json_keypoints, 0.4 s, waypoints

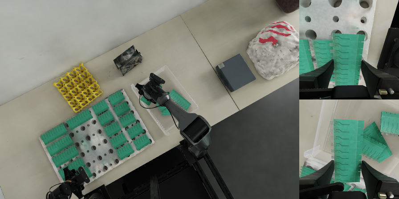R 349 -208 107, 4 2 -100, -88 -47 -4, 59. L 147 320 79, 5 1 -100, -100 -4 -5, 59. Camera 194 -121 1111, 13 -8 -99, -48 -88 0
{"right": {"points": [344.6, -210.5, 226.8, 384.0, -189.3, 108.5, 313.8, -226.4, 105.2]}, "left": {"points": [141.4, 318.8, 199.0, 107.8, 318.6, 77.1, 187.0, 321.7, 81.1]}}

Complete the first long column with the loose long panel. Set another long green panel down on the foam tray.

{"right": {"points": [325.9, -120.8, 240.9, 343.6, -82.9, 123.3, 321.5, -147.9, 119.1]}, "left": {"points": [127.6, 337.7, 176.9, 115.2, 337.4, 56.0, 153.5, 338.8, 58.2]}}
